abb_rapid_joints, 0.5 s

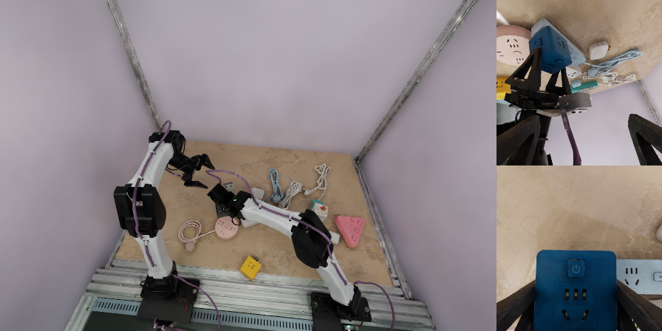R joints 60 131 109 -42 19 36, 321 140 81, 48 20 -85, 34 -94 -2, 60. L joints 5 111 105 -85 44 -69, 368 222 220, 5 -69 -72, 96 -17 24, 80. Camera -90 42 871, 64 3 -77, 9 -100 3
T_ROB_R: MoveAbsJ [59.9,131.3,109.1,-41.8,18.8,35.7], vmax, fine, tool0;
T_ROB_R: g_MoveTo 59.8;
T_ROB_L: MoveAbsJ [4.9,110.5,105.1,-85.5,44.1,-69.0], vmax, fine, tool0;
T_ROB_L: g_MoveTo 80.2;

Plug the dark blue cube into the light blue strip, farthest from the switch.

T_ROB_R: MoveAbsJ [59.9,132.5,108.2,-41.1,18.6,35.9], vmax, fine, tool0;
T_ROB_R: g_MoveTo 18.6;
T_ROB_L: g_MoveTo 81.0;
